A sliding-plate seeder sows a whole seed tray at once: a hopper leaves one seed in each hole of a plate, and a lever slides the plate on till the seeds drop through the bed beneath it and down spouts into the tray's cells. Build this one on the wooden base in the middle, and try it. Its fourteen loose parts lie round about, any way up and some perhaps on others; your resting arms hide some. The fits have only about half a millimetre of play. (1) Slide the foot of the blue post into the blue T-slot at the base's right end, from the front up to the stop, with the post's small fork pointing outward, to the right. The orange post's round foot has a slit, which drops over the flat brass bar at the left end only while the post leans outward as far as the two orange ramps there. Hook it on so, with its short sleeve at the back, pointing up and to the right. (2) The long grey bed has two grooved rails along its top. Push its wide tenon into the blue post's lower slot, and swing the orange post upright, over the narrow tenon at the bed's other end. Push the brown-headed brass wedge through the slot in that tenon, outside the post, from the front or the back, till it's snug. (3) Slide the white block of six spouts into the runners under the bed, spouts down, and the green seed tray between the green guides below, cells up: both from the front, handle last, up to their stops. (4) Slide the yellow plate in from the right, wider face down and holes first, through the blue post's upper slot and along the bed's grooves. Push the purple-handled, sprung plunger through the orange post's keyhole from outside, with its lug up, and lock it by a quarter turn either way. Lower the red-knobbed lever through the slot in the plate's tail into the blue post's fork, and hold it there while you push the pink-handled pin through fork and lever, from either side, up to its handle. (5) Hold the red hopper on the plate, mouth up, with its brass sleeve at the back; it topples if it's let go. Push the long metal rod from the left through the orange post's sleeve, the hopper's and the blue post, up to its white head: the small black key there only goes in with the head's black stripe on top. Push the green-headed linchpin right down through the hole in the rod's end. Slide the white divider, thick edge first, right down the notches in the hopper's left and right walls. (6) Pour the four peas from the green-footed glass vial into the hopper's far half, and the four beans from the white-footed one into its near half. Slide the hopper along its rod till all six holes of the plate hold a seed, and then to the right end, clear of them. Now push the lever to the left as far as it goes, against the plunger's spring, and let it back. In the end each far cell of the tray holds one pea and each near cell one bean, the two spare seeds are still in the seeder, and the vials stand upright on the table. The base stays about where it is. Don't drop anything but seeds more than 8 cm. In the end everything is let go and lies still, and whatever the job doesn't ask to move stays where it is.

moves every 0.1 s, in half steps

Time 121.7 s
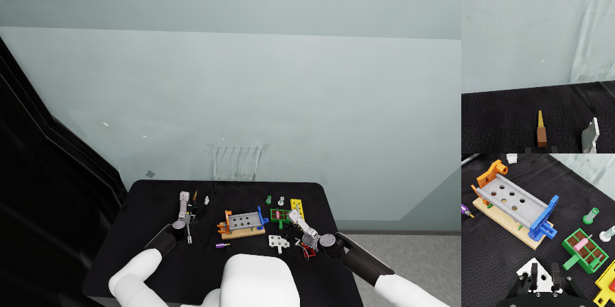C546 R569758379450562561572490569018e644686278 L450792435510543590599501489027e414726310

R531502483503518514500 L506500499
R527504483503516512500 L506502499
R527498487505518514500 L506502499
R531504483503518512500 L508502499
